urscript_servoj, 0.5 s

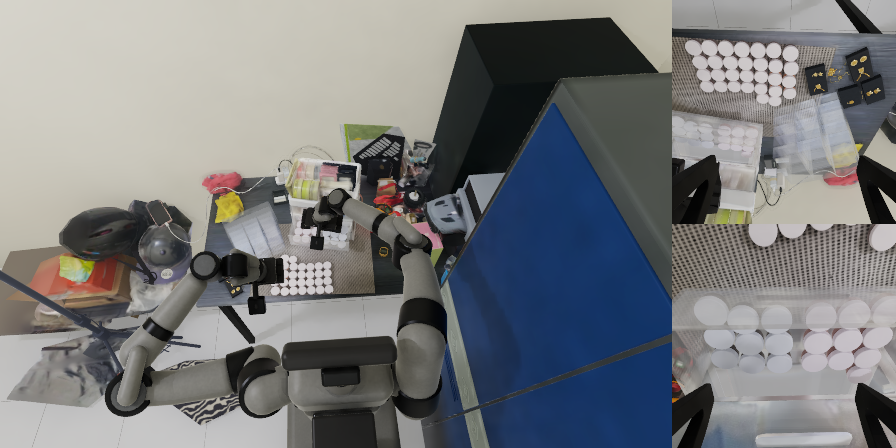R joints -67 6 -69 -57 -42 -30 -62, 541 21 183, 20 -2 -98, 21 98 2, 89. L joints 50 98 97 -141 14 -51 -86, 310 198 317, 31 1 -95, -2 100 0, 89. Camera -137 4 1255, 54 -2 -84, -7 -100 -2
servoj([-1.1631, 0.1094, -1.2083, -0.9917, -0.7390, -0.5279, -1.0815]) # right
rq_move(2) # right
servoj([0.8786, 1.7101, 1.6843, -2.4577, 0.2359, -0.8833, -1.5039]) # left
rq_move(2) # left

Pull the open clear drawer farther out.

servoj([-1.1534, 0.1008, -1.2109, -0.9839, -0.7587, -0.5242, -1.0893]) # right
